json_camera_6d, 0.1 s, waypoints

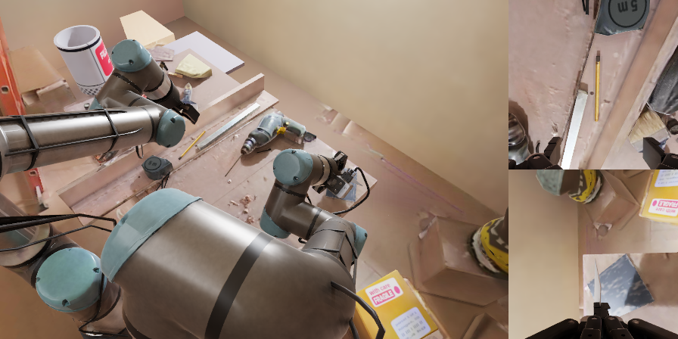R 240 12 913, 53 6 84, -53 80 28, 2. L -218 -166 986, 17 27 95, -87 -42 28, 87. Camera 852, 0 -61 -79
{"right": {"position": [0.240, 0.012, 0.913], "rotation": [0.655, 0.600, -0.459, -0.534, 0.797, 0.281], "gripper": 0.002}, "left": {"position": [-0.218, -0.166, 0.986], "rotation": [-0.470, 0.868, -0.157, -0.865, -0.419, 0.276], "gripper": 0.087}}

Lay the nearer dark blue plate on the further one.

{"right": {"position": [0.263, 0.017, 0.948], "rotation": [0.656, 0.600, -0.457, -0.535, 0.797, 0.280], "gripper": 0.000}, "left": {"position": [-0.218, -0.166, 0.986], "rotation": [-0.467, 0.871, -0.153, -0.867, -0.416, 0.277], "gripper": 0.088}}
